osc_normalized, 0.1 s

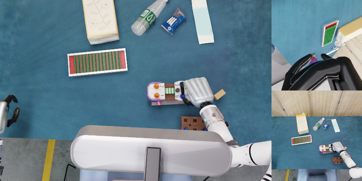R 384 -172 118, -13 55 -83, 97 24 1, 13, tips -20 105 107, -41 117 136, -43 79 92, -54 79 74, -68 84 61. L 320 420 187, 42 -61 -67, 88 9 47, 17, tips 28 98 114, 53 115 133, 49 78 87, 63 78 74, 72 83 55. Camera 209 1 1117, 19 1 -98, 3 -100 0

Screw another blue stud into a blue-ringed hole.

[0.002, 0.001, 0.000, 0.001, 0.001, -0.112, 0.80, 0.000, 0.000, 0.000, 0.000, 0.000, 0.000, 0.000, 0.000, 0.000, 0.000, 0.000, 0.000, 0.000, 0.000, 0.000, 0.000, 0.000, 0.000, 0.000, 0.000, 0.000, 0.64, 0.000, 0.000, 0.000, 0.000, 0.000, 0.000, 0.000, 0.000, 0.000, 0.000, 0.000, 0.000, 0.000, 0.000, 0.000]
